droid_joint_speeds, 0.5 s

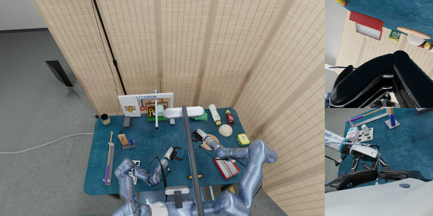R joints 68 -46 9 -116 -5 34 7, 434 -134 236, -1 88 -47, 96 -13 -26, 0, tips -4 101 105, -21 102 137, -25 79 89, -39 79 74, -58 82 68. L joints -66 -105 -10 -91 27 61 -22, 378 -71 105, -1 -100 -6, 95 1 -32, 87, tips 7 74 139, 21 150 145, 24 77 86, 39 75 74, 56 75 66. Camera -57 62 1249, 62 -1 -79, -5 -100 -3

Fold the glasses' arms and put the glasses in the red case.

[0.06, 0.03, -0.03, 0.00, 0.11, -0.03, 0.01, 1.00, 0.000, 0.000, 0.000, 0.000, 0.000, 0.000, 0.000, 0.000, 0.000, 0.000, 0.000, 0.000, 0.000, 0.000, 0.000, 0.00, -0.05, 0.00, 0.06, 0.01, -0.01, 0.00, 0.16, 0.000, 0.000, 0.000, 0.000, 0.000, 0.000, 0.000, 0.000, 0.000, 0.000, 0.000, 0.000, 0.000, 0.000, 0.000]
